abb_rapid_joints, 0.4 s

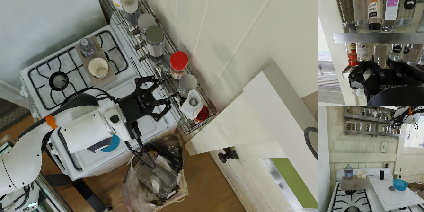R joints -10 6 -5 -98 -1 193 1, 751 -191 688, 97 -25 0, 25 97 0, 44. Camera 582 -327 1650, 10 12 -99, 75 -67 -1
MoveAbsJ [-10.0,5.7,-4.9,-97.6,-0.9,193.2,0.6], vmax, fine, tool0;
g_MoveTo 43.8;

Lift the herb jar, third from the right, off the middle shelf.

MoveAbsJ [-12.2,-6.6,-1.2,-112.0,4.2,194.8,-4.5], vmax, fine, tool0;
g_MoveTo 2.9;
